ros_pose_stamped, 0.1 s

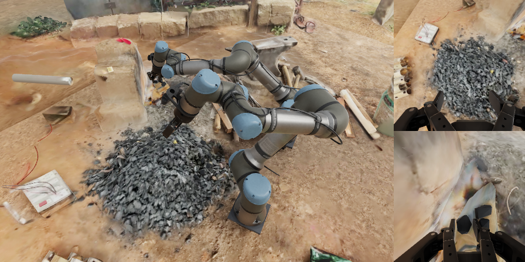R 904 -229 309, 34 -10 -94, -53 -84 -10, 38. L 373 347 598, 49 2 -87, -1 -100 -3, 88. Camera -45 898 1289, 34 -61 -71, -87 -49 0
right_pose: {position: {x: 0.9042, y: -0.2293, z: 0.3095}, orientation: {x: 0.943, y: -0.281, z: 0.178, w: 0.001}}
right_gripper: {position: 0.0380}
left_pose: {position: {x: 0.3728, y: 0.3471, z: 0.5984}, orientation: {x: -0.968, y: 0.006, z: -0.251, w: 0.012}}
left_gripper: {position: 0.0876}

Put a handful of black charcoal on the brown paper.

right_pose: {position: {x: 0.8897, y: -0.2199, z: 0.3369}, orientation: {x: 0.943, y: -0.281, z: 0.178, w: 0.001}}
right_gripper: {position: 0.0443}
